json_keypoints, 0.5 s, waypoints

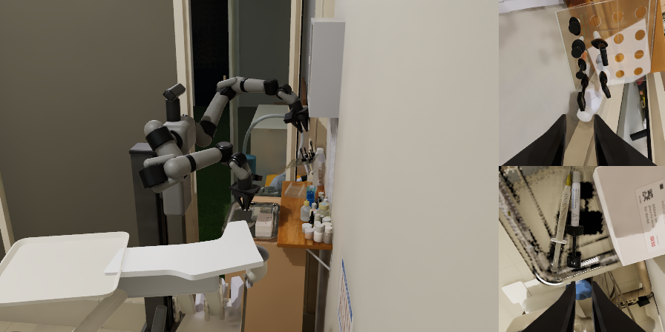R 316 -249 90, 1 8 -100, 93 -37 -2, 13. L 532 135 298, 36 0 -93, -86 38 -33, 23. Camera 487 -1752 810, -10 93 -34, 99 10 0
{"right": {"points": [314.6, -259.1, 209.2, 300.4, -243.3, 89.9, 331.4, -255.6, 89.3]}, "left": {"points": [488.9, 134.9, 409.5, 513.5, 143.1, 290.3, 551.0, 126.6, 304.9]}}

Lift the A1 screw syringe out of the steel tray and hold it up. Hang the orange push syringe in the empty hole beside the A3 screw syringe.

{"right": {"points": [307.9, -257.8, 167.9, 287.7, -242.0, 49.5, 318.3, -256.2, 47.2]}, "left": {"points": [506.8, 138.2, 381.5, 527.2, 145.5, 261.5, 565.8, 130.9, 275.1]}}
